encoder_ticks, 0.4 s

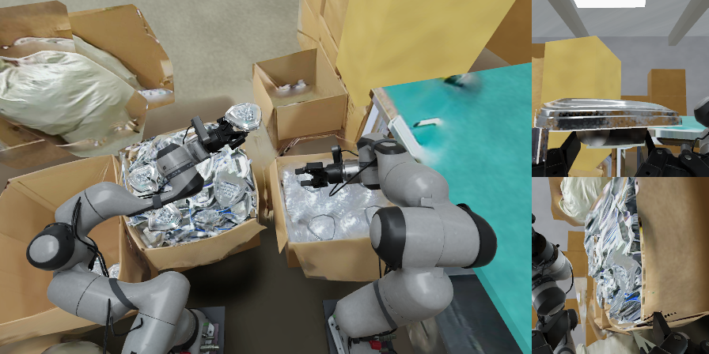R joints 14 0 -24 -140 77 101 -52, 473 -135 634, 12 95 -29, 1 -29 -96, 88. L joints -110 -79 79 -127 -69 164 140, 609 43 813, 36 -90 26, -93 -37 1, 68. Camera -107 -7 1551, 54 0 -84, -5 -100 -3
2210,2043,1776,453,2923,3198,1458,88,802,1154,2947,604,1266,3913,3643,68

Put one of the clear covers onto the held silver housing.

2194,2176,1771,569,2775,3100,1387,88,802,1159,2949,605,1258,3907,3647,27
